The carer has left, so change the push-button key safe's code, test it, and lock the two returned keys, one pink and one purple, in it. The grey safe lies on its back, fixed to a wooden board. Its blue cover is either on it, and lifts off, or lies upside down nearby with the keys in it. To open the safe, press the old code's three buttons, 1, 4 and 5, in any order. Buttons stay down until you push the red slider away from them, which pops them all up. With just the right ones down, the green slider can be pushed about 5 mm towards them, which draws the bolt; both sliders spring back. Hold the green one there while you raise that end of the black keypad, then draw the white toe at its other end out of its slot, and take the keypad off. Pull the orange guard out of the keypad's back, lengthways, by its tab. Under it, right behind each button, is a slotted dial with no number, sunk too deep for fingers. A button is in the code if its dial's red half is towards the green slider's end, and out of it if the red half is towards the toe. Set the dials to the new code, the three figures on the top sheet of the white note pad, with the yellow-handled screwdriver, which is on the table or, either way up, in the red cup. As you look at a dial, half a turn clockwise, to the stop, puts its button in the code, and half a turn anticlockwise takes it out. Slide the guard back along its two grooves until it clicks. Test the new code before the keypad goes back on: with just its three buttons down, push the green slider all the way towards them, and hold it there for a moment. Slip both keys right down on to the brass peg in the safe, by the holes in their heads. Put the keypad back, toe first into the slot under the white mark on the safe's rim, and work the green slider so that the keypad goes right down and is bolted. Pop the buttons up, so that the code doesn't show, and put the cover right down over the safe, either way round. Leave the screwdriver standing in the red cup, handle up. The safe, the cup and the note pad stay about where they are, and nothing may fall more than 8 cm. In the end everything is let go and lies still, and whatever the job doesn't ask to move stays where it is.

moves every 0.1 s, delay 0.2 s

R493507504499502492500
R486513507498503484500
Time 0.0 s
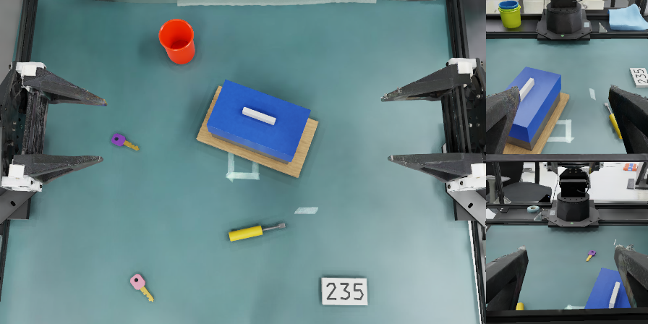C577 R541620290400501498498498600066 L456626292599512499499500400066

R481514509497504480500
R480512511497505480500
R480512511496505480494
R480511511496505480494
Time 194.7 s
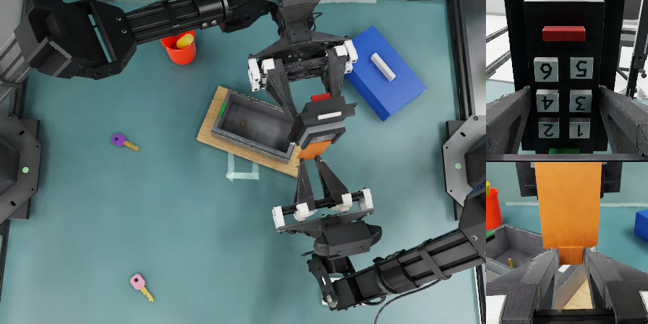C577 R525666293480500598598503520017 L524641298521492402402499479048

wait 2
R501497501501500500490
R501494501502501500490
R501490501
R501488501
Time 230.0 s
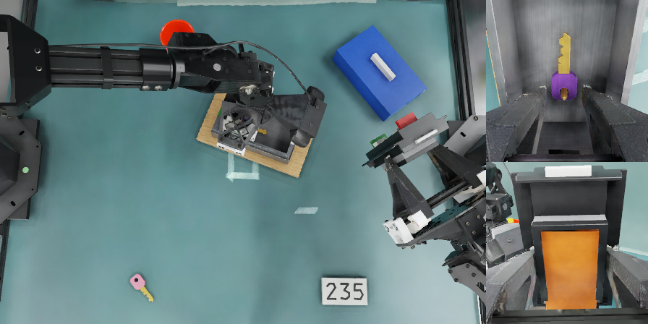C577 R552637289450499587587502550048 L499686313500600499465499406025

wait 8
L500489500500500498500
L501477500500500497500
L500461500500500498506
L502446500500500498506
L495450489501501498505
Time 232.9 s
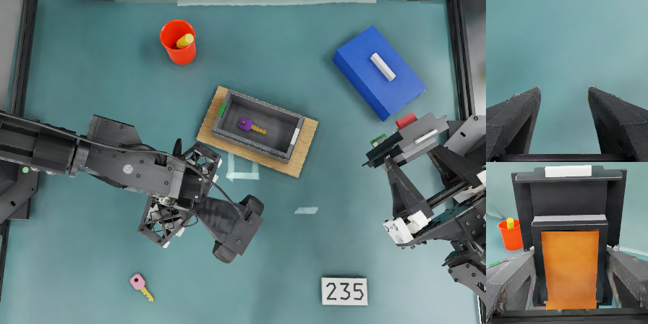C577 R552637289450499587587502550048 L472674272496600499445498417035

L476502466500508497500
L476502466499509497500
L476502467499509497500
L476502467499509498500
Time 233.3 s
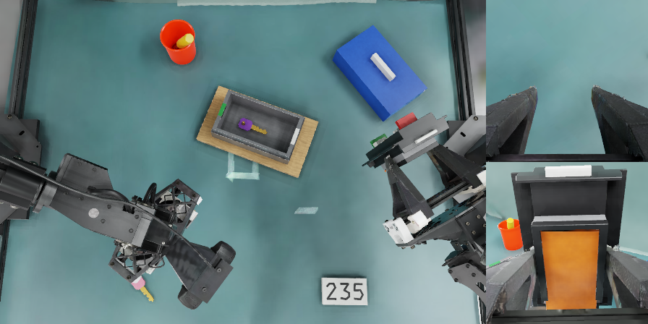C577 R552637289450499587587502550048 L465675260499600499437499423040

L477503468499509498505
L479504471499508498505
L482504476499507497500
L485503481499505498500
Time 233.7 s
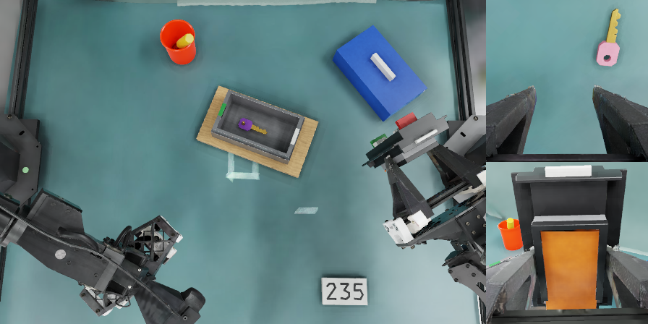C577 R552637289450499587587502550048 L457677249501600498428499430044

L490501490499503498500
L494505495
L496509498
L497510499
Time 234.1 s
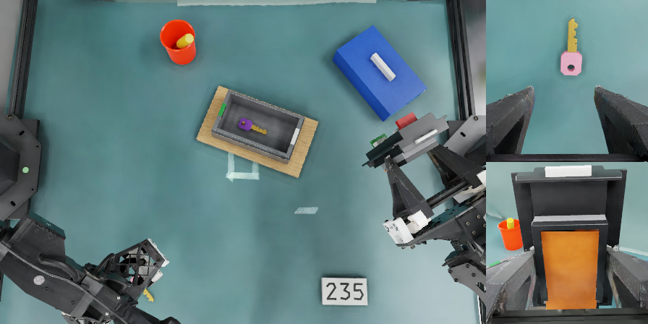C577 R552637289450499587587502550048 L454678243502600497425500434044

L496511499
L496512499
L496512499501501501500
L496512500
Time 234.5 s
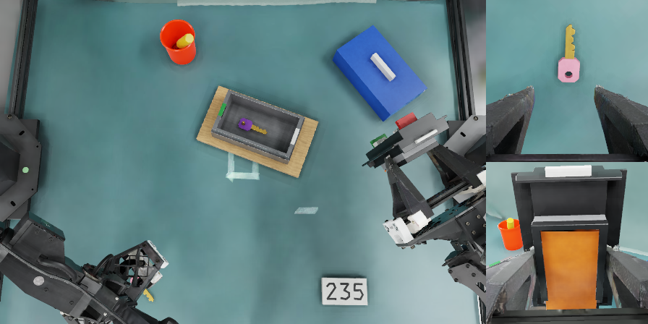C577 R552637289450499587587502550048 L454680243504600496425500434044

L495511501
L496508501
L496506501
L497505501
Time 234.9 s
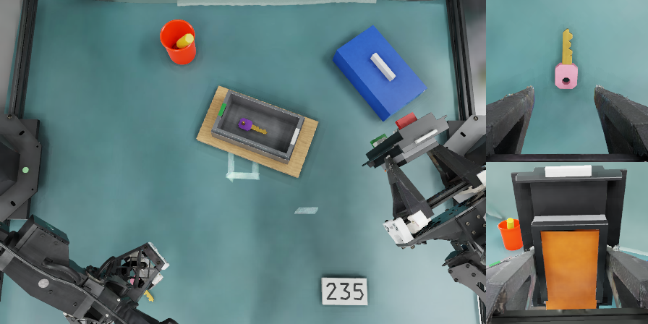C577 R552637289450499587587502550048 L453683242504600496425500434044

L497504501
L497504501
L497504501
L498503501
L498502501
hold
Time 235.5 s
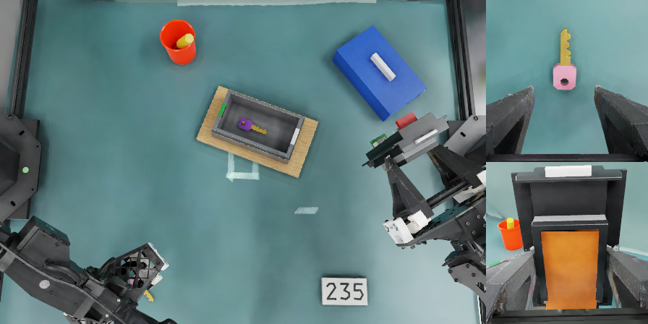C577 R552637289450499587587502550048 L453684242503600497425500434044

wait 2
L500502501500502500500
L499505501501503501500
L500510501501503501500
L500511501501502501500
L500511500
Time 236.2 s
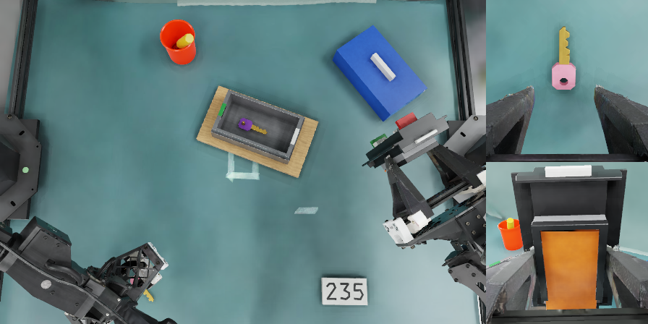C577 R552637289450499587587502550048 L452685243502600498424500435044

L501507500
L500506500501501501500
L500506500
L500508500
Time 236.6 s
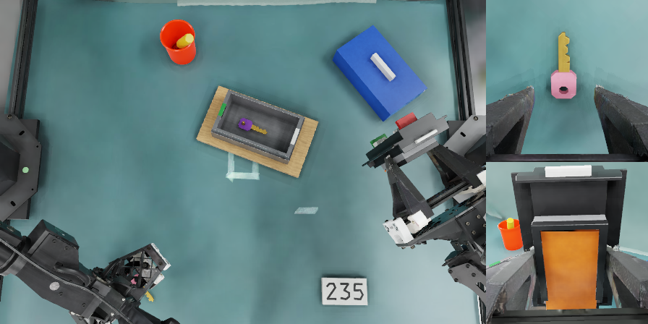C577 R552637289450499587587502550048 L452689243501600499424500436044

L501508499501501501500
L500506500
L501503499
L502499498
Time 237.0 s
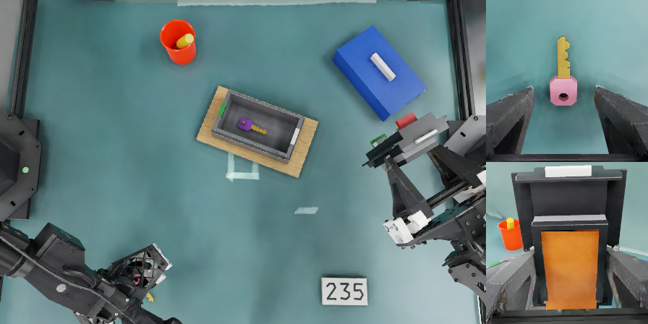C577 R552637289450499587587502550048 L452692243500600500423500436044

hold
hold
hold
L502500499
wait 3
L501499499499500500460
L501499499499500500460
L501500500500500500469
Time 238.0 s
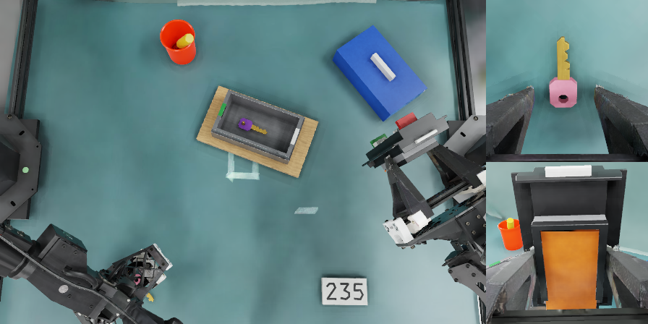C577 R552637289450499587587502550048 L452692243499600500423500436031

L501500500500500500482
L501500500500500500482
L500500500500500500482
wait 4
L501485501498499498490
L502471501497499496490
L511458514496496493490
L520454528495494491490
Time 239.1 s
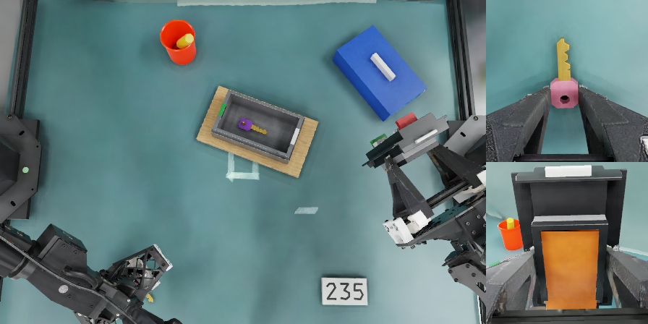C577 R552637289450499587587502550048 L452690243500600500423500436019

L528456541495490491490
L530461548496488492490
L527473545498489496490
L526482539500490498490
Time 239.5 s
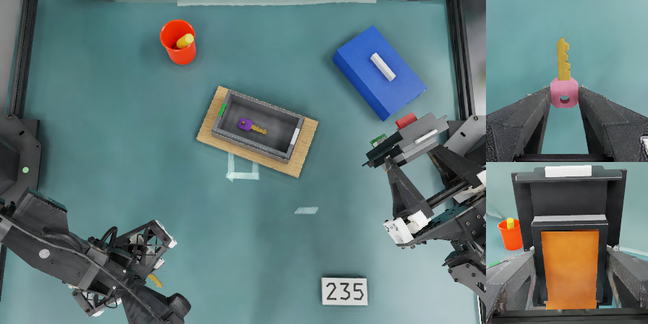C577 R552637289450499587587502550048 L459677252509599495428503431019

L524488536501490500490
L516492523500494500490
L517496525501494501490
L520497528501493502490
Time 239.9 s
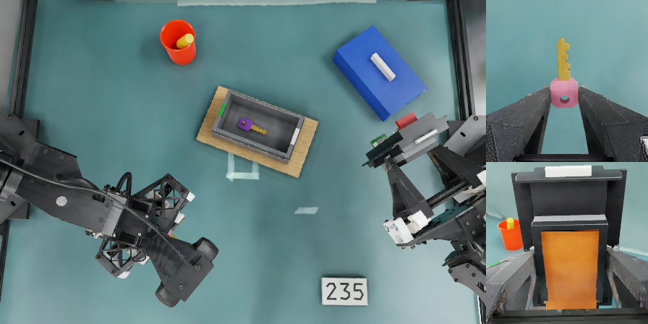C577 R552637289450499587587502550048 L467671265511599496436504423019

L524497536501491503490
L517497527500493502490
L517497527500493501490
L520497529500493501490
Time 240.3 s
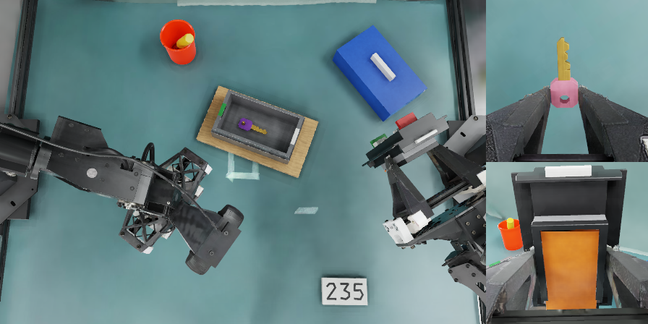C577 R552637289450499587587502550048 L473671274508600498442503419019

L523497535501492502490
L517496527501494501490
L517496526500495501490
L520496529500495501490
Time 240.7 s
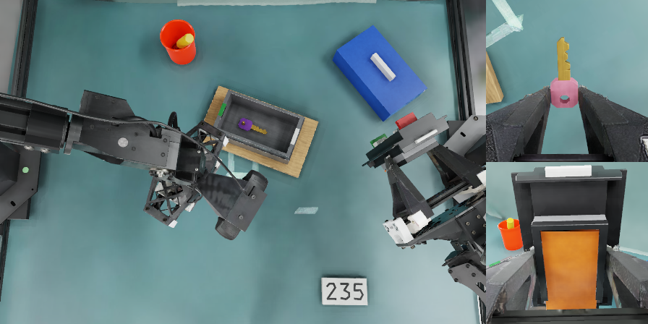C577 R552637289450499587587502550048 L480671285505600499449502414019

L523496536500493501490
L517495528500494500490
L517495527500495500490
L520495529500495500490
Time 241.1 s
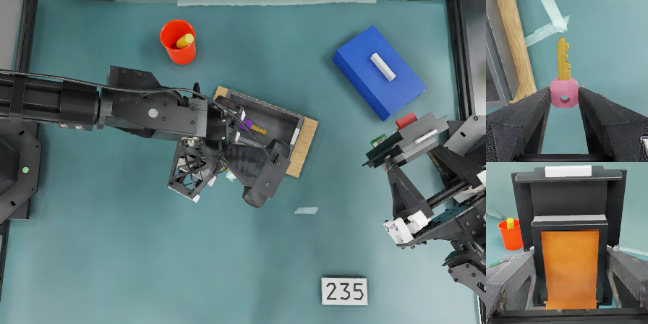C577 R552637289450499587587502550048 L487671295503600499454501411019

L523494535500495500490
L516494528500495499490
L515497526500496499490
L516499524500497499490
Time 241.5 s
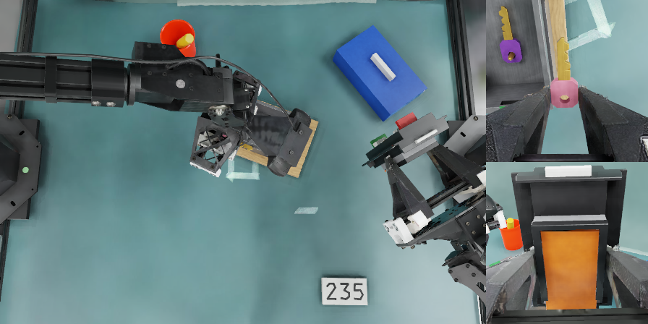C577 R552637289450499587587502550048 L493671304502600500458501409019

L516500524500496499490
L512498521500496499490
L507502513
L504504506
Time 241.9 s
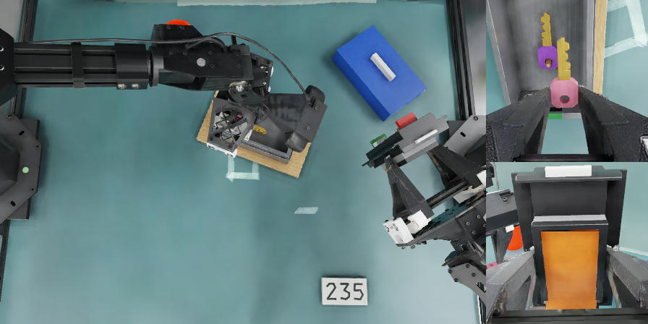C577 R552637289450499587587502550048 L497673310502600500460500408019

L502506503
L501505503
L499506503
L498506503
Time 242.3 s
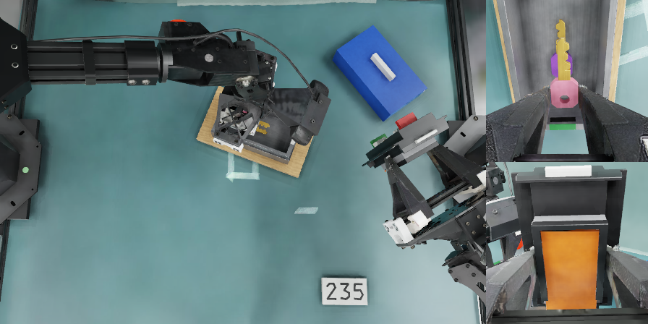C577 R552637289450499587587502550048 L499676312503600500461501408019

L498506503
L498505503
L498503503
L498499503
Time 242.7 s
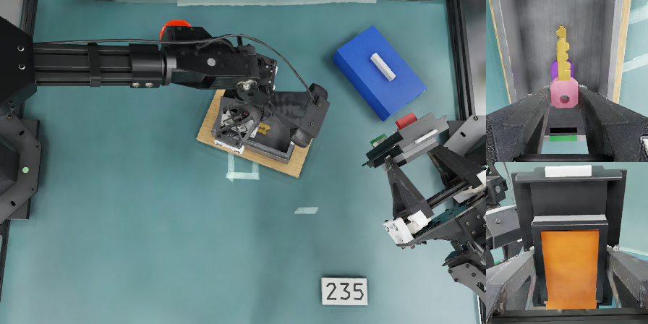C577 R552637289450499587587502550048 L499679312503600500461501408019

L498498503
L497497503
L497497503
L497497503
L499496502
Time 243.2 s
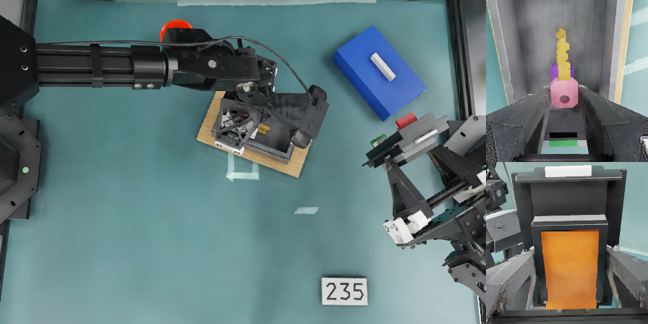C577 R552637289450499587587502550048 L499680312502600500461501408019

L500496502
L500495500
L501495500
L500496500
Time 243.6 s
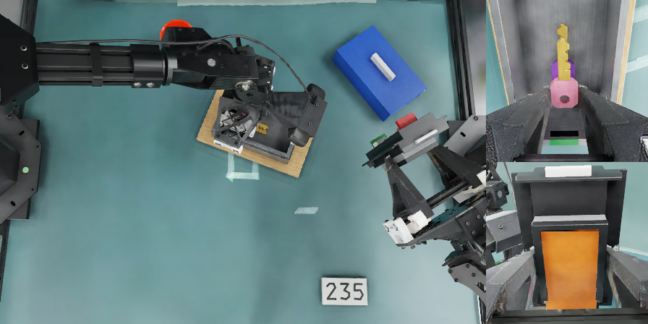C577 R552637289450499587587502550048 L498681312502600500462500408019

L501495501
L501497500
hold
hold
hold
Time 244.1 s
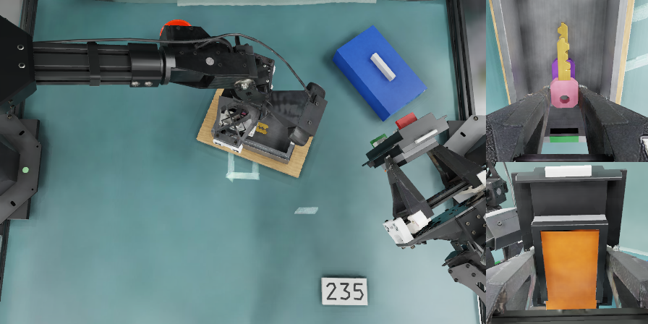C577 R552637289450499587587502550048 L499680313503600500462501408019

L500500501
L500501501
L500504501
L500506501
L499509500501500501490
L498512500
L498510499
L498510499
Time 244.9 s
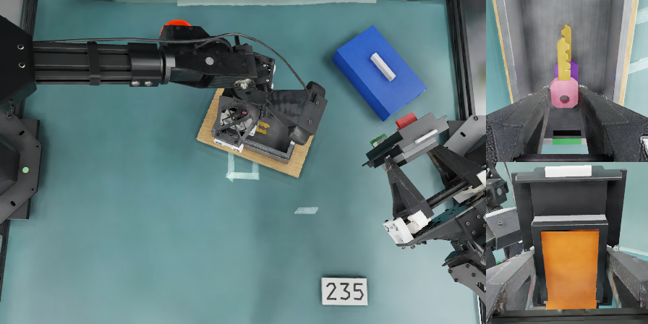C577 R552637289450499587587502550048 L499680313504600500462502408019

L498509498
L497509498499500503490
L497509498499500503490
L498509499
L499508499
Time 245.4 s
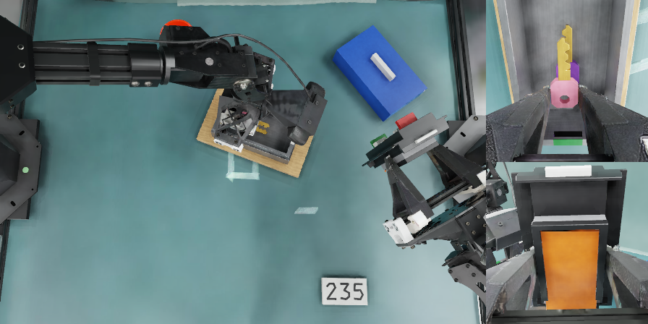C577 R552637289450499587587502550048 L499680313504600500462502408019

L500506499
L500503499
hold
hold
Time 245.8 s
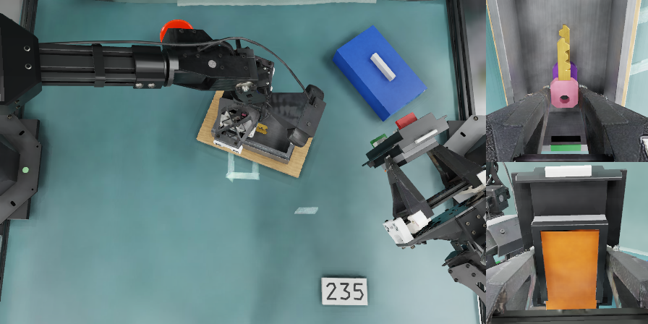C577 R552637289450499587587502550048 L498683313502600500462500408019

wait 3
L501501500
L501503500
L500506500
L500506500500500501490
L500506500
L500507500
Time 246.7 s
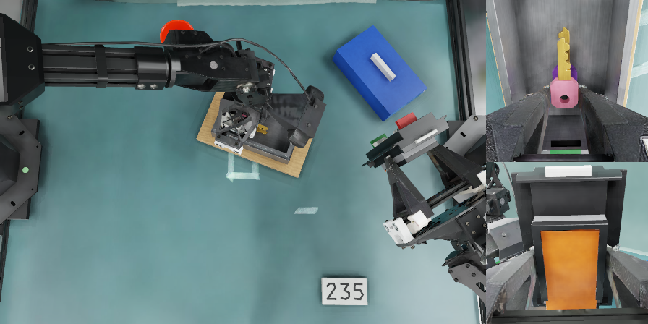C577 R552637289450499587587502550048 L498684313501600500462500408019

L501504500
hold
hold
hold
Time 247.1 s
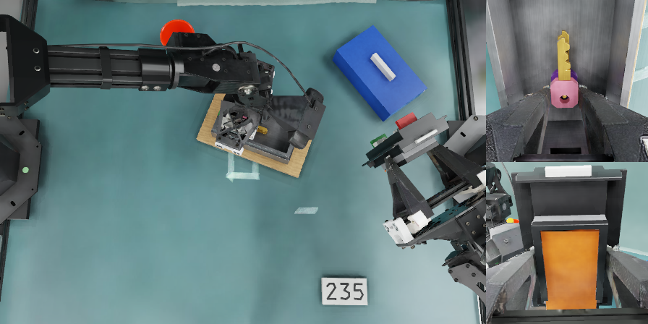C577 R552637289450499587587502550048 L498686313500600499462500408019

hold
hold
hold
L500499499500500500514
L500499500500500500506
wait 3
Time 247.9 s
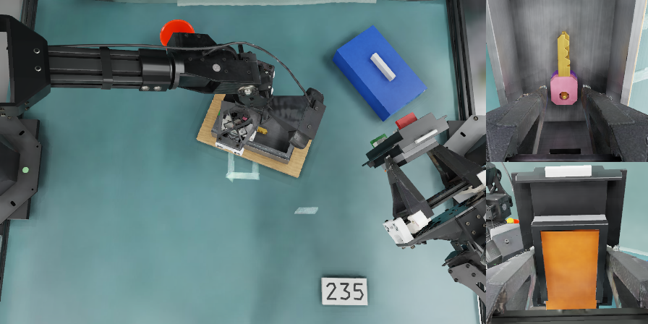C577 R552637289450499587587502550048 L499686313500600499462500407025

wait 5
L500489500501500499500
L500477500501500497500
L500463500500500498506
L502451501500499498506
L502452500499499499500
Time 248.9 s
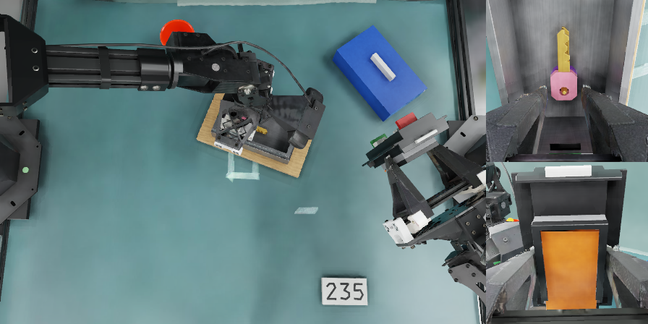C577 R552637289450499587587502550048 L498682313500600500462500408026

L505458499493501498500
L508463499487502496500
L511469501482502494507
L512475503480502493507
